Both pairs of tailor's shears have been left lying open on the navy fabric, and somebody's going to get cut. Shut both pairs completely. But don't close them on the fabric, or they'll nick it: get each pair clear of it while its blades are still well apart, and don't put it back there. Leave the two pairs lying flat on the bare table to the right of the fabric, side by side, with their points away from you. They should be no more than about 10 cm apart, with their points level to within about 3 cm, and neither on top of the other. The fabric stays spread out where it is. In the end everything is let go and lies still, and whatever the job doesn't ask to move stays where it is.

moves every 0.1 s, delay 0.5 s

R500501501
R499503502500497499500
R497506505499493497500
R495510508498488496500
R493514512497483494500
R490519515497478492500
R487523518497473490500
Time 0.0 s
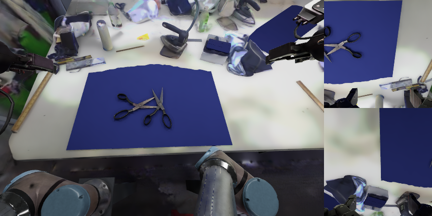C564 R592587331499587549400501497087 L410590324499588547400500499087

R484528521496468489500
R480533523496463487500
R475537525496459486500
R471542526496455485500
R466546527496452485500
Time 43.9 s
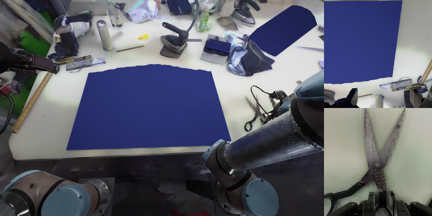C564 R646689321500600500598500519028 L410590324499588547400500499087

R491495511500512500535
R492496511500512500519
R492497511500512500511
R492497510500512500511
R492498509500511500500
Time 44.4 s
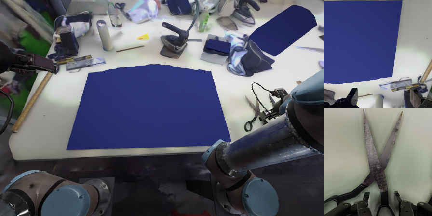C564 R644686322500600500599500513052 L410590324499588547400500499087

R494498507500508500500
R496501505500506500500
R498503503500503500500
R499505502
R501505502
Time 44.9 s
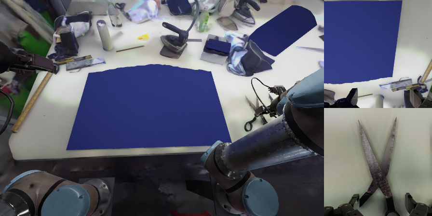C564 R641685325500600500600500501079 L410590324499588547400500499087

R500506501
R500506500
R500505500
R500505500
R500504500
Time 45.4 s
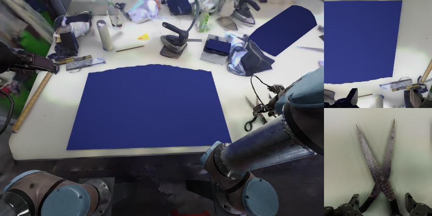C564 R640686326500600500600500495079 L410590324499588547400500499087

R500504500
R500504500
R500503500
R500503500
R500503500
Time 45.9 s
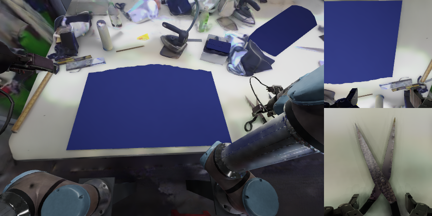C564 R640688326500600500600500495079 L410590324499588547400500499087

R500503500
R500503500
R501503500
R501503500
R501503500
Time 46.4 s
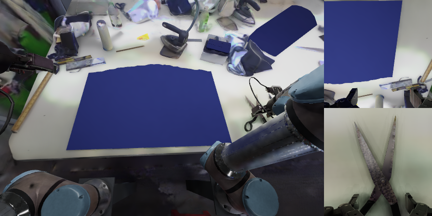C564 R640689326500600500600500495079 L410590324499588547400500499087

R500502500
hold
hold
hold
hold
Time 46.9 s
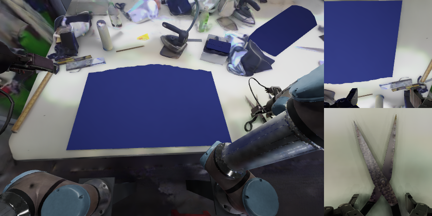C564 R640690326500600500600500495079 L410590324499588547400500499087

R501499500500500500460
R501499500500500500460
R501499500500500500460
R500498500
R501497500500500500460
R501497501500500500460
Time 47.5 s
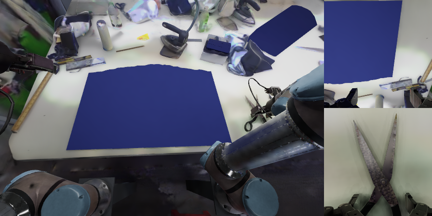C564 R640690326500600500600500495079 L410590324499588547400500499087

R501496501501500500461
R501497501501500500461
R500497501501500500473
R500498501500500500473
R500499500500500500473
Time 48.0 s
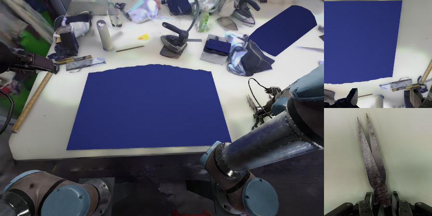C564 R640690326500600499600500495039 L410590324499588547400500499087

hold
hold
hold
R506499500
R512499500500499499490
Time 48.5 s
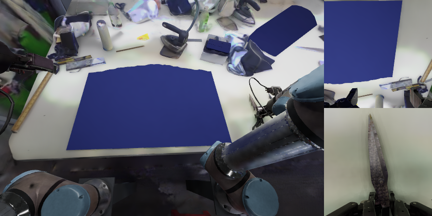C564 R640689326499600500600501495027 L410590324499588547400500499087

R518500500
R521501499500498500490
R523501499500497500490
R523501499
R517502499
R511504499
R506504500
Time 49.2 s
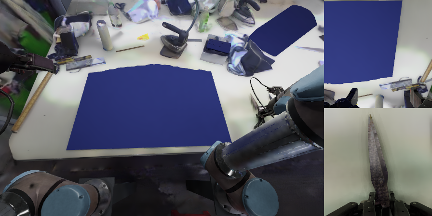C564 R643689326500600500600500495027 L410590324499588547400500499087

R503503500
R502503500500500500514
R501502500500500500510
R500502500500500500510
R500502500500500500510
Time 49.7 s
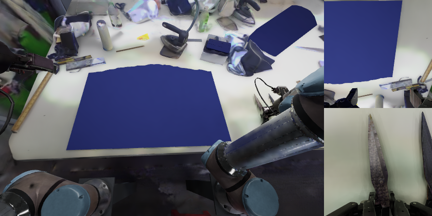C564 R648689326500600500600500498027 L410590324499588547400500499087

R500501500500500501505
hold
R499488499
R499475500
R500455500500500500540
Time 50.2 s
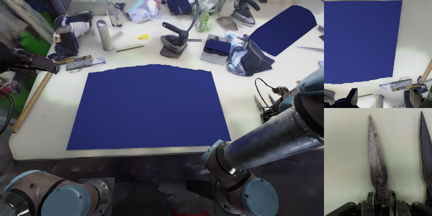C564 R649690326500600500600500498035 L410590324499588547400500499087

R500439500500500499540
R500428500500500499540
R500421500500500499540
R499418500500500499535
R499416500500500500519
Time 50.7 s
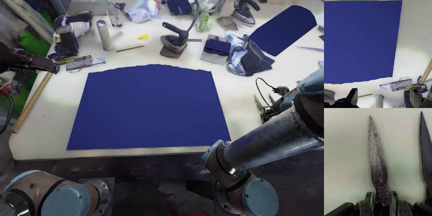C564 R649688326499600500600501498037 L410590324499588547400500499087

R499436500500500500511
R499455499500500500511
R499474499
R499486500
R499492500
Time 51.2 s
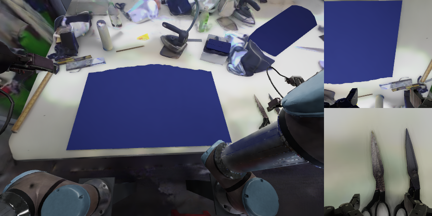C564 R649667326500600500600500498077 L410590324499588547400500499087

R500496500
R500497500
hold
hold
hold
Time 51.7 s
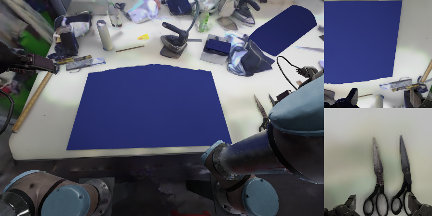C564 R649655326499600500600501498088 L410590324499588547400500499087

hold
hold
hold
hold
hold
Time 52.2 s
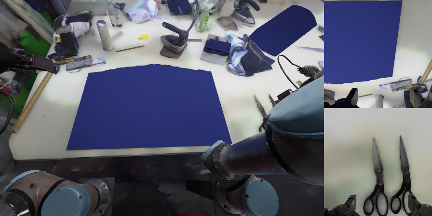C564 R649653326500600500600500498088 L410590324499588547400500499087

hold
hold
hold
hold
hold
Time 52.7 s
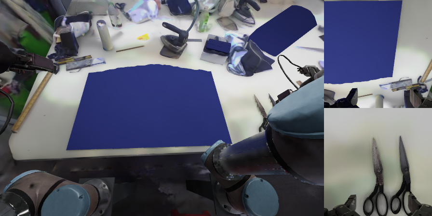C564 R649653326500600500600500498088 L410590324499588547400500499087

hold
hold
hold
hold
hold
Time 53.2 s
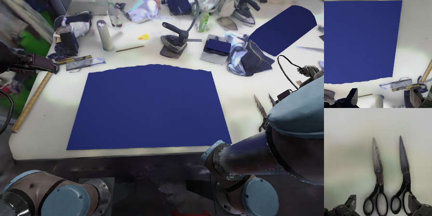C564 R649654326500600500600500498088 L410590324499588547400500499087

done
